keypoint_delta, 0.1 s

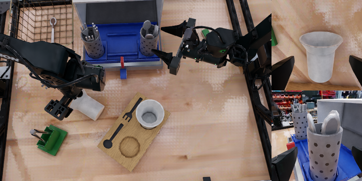R 68 647 395, -92 12 38, 39 0 92, 79. L -189 701 222, -1 100 -2, 52 3 85, 79. Camera 791, -1 94 33, 100 1 0

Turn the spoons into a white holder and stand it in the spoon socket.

R478511508499499500505499507 L522530496496503496493495488
